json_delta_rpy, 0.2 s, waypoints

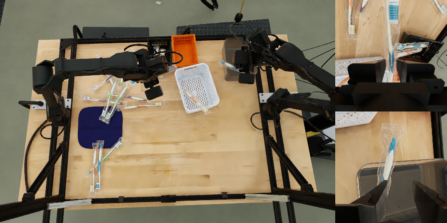R 179 -300 144, 38 32 -87, 92 -10 37, 26. L 119 54 151, 34 -24 -91, 91 33 26, 18. Camera -270 3 1027, 26 -1 -96, -3 -100 0

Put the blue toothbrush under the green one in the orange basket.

{"right": {"position": {"x": -18.1, "y": 42.4, "z": 12.8}, "rotation": {"roll": -0.4, "pitch": 1.4, "yaw": 0.1}, "grip": 0.40}, "left": {"position": {"x": 56.5, "y": -33.9, "z": 10.5}, "rotation": {"roll": -12.3, "pitch": 2.6, "yaw": 20.8}, "grip": 0.00}}
